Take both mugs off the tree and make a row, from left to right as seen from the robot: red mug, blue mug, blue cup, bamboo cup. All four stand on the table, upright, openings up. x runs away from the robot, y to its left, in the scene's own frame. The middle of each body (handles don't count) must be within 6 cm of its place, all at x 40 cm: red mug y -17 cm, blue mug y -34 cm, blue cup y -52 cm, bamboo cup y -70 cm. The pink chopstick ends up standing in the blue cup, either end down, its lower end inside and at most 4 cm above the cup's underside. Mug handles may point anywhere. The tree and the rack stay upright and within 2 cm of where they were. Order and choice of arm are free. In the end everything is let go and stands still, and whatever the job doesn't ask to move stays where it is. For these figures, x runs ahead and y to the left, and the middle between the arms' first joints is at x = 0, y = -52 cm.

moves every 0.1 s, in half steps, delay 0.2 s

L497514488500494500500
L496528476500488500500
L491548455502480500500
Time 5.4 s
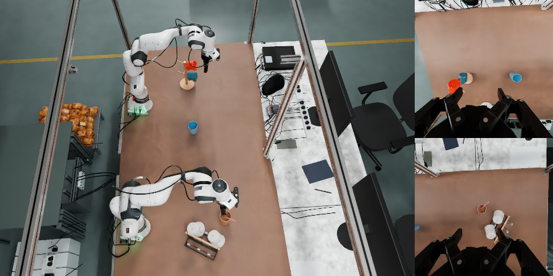C562 R523945371511599502505501400089e399899362 L492949629493600504504504400090e381899622

L488564439502472500500
L486556445502476500500
L480558442500474500500
L478558442500470498500
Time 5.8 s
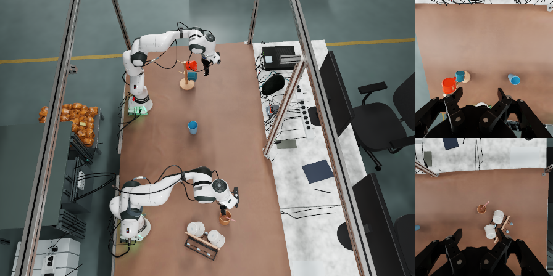C562 R523945371511599502505501400089e399899362 L492957623491599505514506401090e381899621

L474562436500466496500
L471566432500466496500
L469568430500466496500
L469568432500464496500
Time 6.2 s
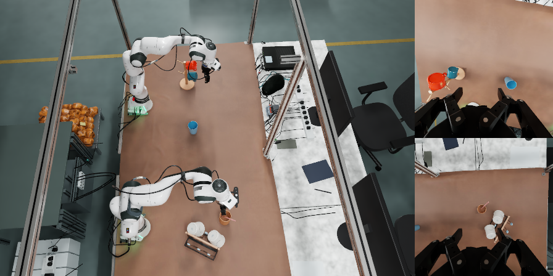C562 R523945371511599502505501400089e399899362 L491967614489599504528507404090e380899620

L471548450500472496500
L473546450500472496460
L474548446500470496460
L472556438500466496460
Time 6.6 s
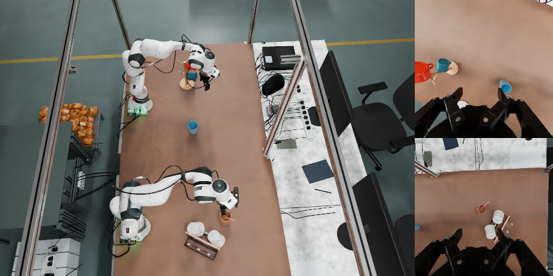C562 R523945371511599502505501400089e399899362 L489977606489599504542508409090e379899619

L475544450500474496460
L475548450500472496474
L478550446500470496485
L476560438500466496494
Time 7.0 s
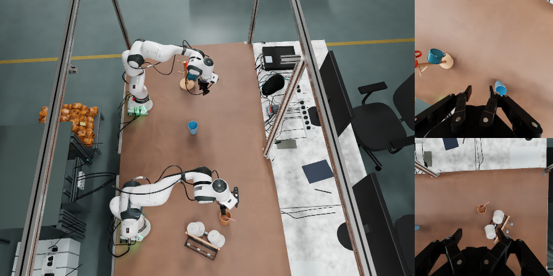C562 R523945371511599502505501400089e399899362 L487985598489599504553509416040e379899618

L479546450500474496500
L480550448498472496500
L484554445498468496500
L482564439498464496500
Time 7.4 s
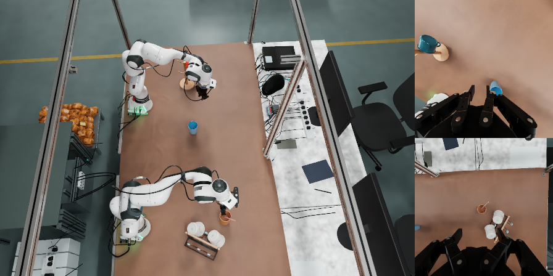C562 R523945371511599502505501400089e399899362 L485993590490599503564509424034e379899617

L486552449500472498500
L486556447500472498500
L488558443498470498500
L489566435498466496500
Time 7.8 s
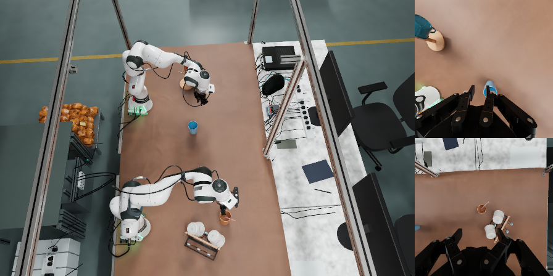C562 R523945371511599502505501400089e399899362 L483999583490600502575509434034e380899616

L488552449498474498500
L486554447498474498500
L488556445498470496500
L488560439498468496500
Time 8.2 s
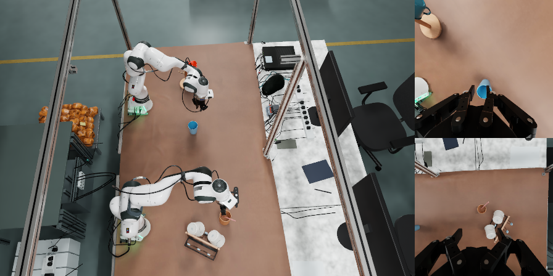C562 R523945371511599502505501400089e399899362 L481999575491600501583508445034e382900614

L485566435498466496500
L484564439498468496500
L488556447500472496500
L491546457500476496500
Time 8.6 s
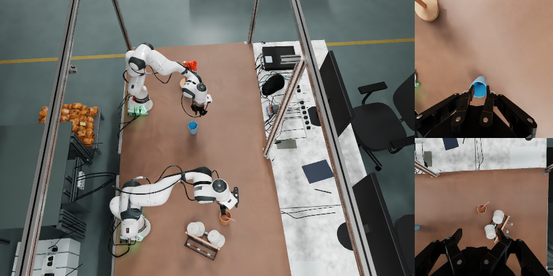C562 R523945371511599502505502400089e399899362 L479999566493600500591506458034e386901613

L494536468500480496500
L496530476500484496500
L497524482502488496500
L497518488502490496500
